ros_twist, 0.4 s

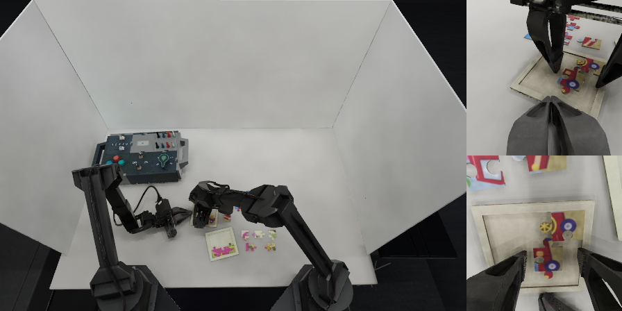R 284 89 15, -1 0 -100, -99 13 1, 48. L 298 147 13, 36 -86 -37, -92 -38 -1, 0. Camera -109 -4 1018, 56 -2 -83, -2 -100 2

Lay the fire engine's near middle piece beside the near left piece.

right_twist: {linear: {x: -0.002, y: 0.002, z: -0.001}, angular: {x: 0.00, y: 0.01, z: 0.00}}
right_gripper: {position: 0.020}
left_twist: {linear: {x: -0.001, y: 0.000, z: 0.000}, angular: {x: -0.01, y: 0.00, z: 0.01}}
left_gripper: {position: 0.000}
